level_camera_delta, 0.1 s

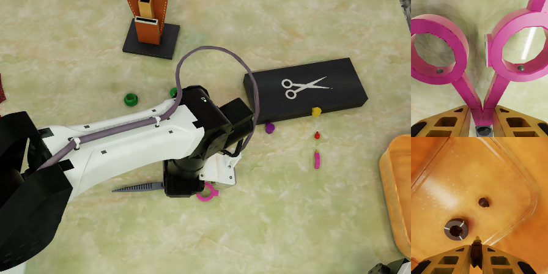R 483 631 217, 0 100 0, 72 0 69, 8. L -31 667 215, -18 98 -1, 8 0 -100, 18. Camera 707, 3 91 42, 100 -4 0

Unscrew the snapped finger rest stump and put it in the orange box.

R499500499499499500492 L498497499500500500482
